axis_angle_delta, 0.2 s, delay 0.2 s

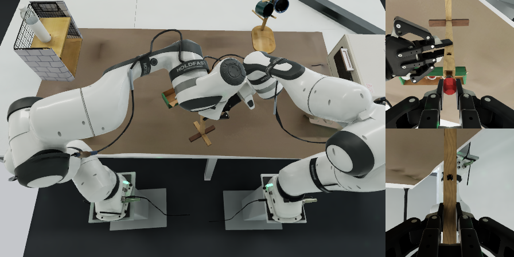R 246 -24 190, -44 80 -41, -87 -49 0, 18. L 244 -16 300, 29 17 -94, -50 87 0, 19. Camera -203 21 1079, 40 0 -92, 1 -100 0

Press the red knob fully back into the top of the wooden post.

right position: -0.2 -0.1 -0.3; rotation: -0.81 -0.34 0.47 0.8; gripper: 0.0
left position: -0.3 -0.1 -0.9; rotation: -0.48 0.73 -0.49 2.1; gripper: 0.0
